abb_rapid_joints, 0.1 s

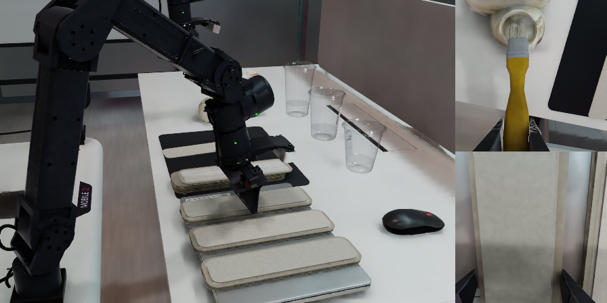R joints 27 103 70 -42 7 24, 341 -144 41, 24 1 -97, 6 -100 0, 69. L joints 13 92 90 -81 0 0, 300 371 182, 9 2 -100, 23 -97 0, 22. Camera 143 -899 475, 19 90 -40, 98 -21 0
T_ROB_R: MoveAbsJ [27.0,102.7,69.8,-42.1,7.0,23.5], vmax, fine, tool0;
T_ROB_R: g_MoveTo 69.0;
T_ROB_L: MoveAbsJ [12.8,92.0,89.9,-80.8,0.3,-0.1], vmax, fine, tool0;
T_ROB_L: g_MoveTo 21.6;

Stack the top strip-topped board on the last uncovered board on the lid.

T_ROB_R: MoveAbsJ [27.0,102.5,69.6,-42.1,7.1,23.5], vmax, fine, tool0;
T_ROB_R: g_MoveTo 81.9;
T_ROB_L: MoveAbsJ [12.7,93.7,90.8,-81.2,0.1,-0.2], vmax, fine, tool0;
T_ROB_L: g_MoveTo 0.0;
